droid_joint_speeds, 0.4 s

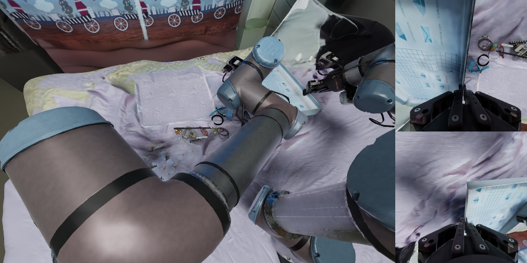R joints 42 -88 118 -127 -68 -37, 496 -487 205, 36 15 -92, 12 97 21, 4. L joints 34 -58 82 -130 -77 -54, 575 -238 184, 34 -9 -94, 1 100 -9, 4. Camera 162 36 785, 40 -9 -91, -21 -98 0

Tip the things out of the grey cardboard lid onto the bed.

[0.00, -0.01, 0.00, 0.00, 0.00, 0.00, 1.00, 0.00, -0.01, 0.01, -0.01, 0.00, -0.02, 1.00]
